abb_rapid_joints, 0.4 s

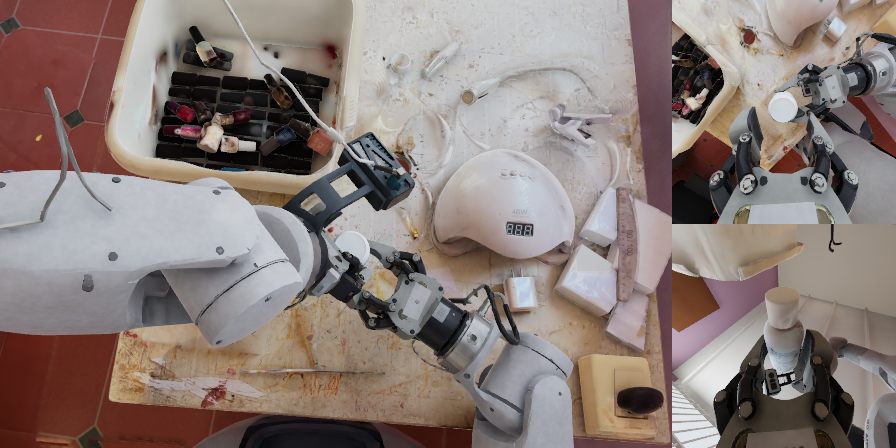R joints -111 -91 88 -121 105 56 -16, 356 -5 171, 51 86 10, -86 51 0, 46. L joints -33 -58 23 -123 -35 30 -38, 348 0 231, 31 -35 -88, -74 -68 1, 64. Camera 169 -5 853, 32 3 -95, 8 -100 0
T_ROB_R: MoveAbsJ [-110.6,-91.0,88.5,-121.4,104.6,56.1,-16.2], vmax, fine, tool0;
T_ROB_R: g_MoveTo 45.7;
T_ROB_L: MoveAbsJ [-33.1,-57.8,23.1,-123.4,-35.4,29.6,-38.4], vmax, fine, tool0;
T_ROB_L: g_MoveTo 63.6;

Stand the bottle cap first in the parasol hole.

T_ROB_R: g_MoveTo 1.5;
T_ROB_L: MoveAbsJ [-31.3,-59.5,23.8,-122.2,-34.7,29.9,-36.9], vmax, fine, tool0;
T_ROB_L: g_MoveTo 62.5;
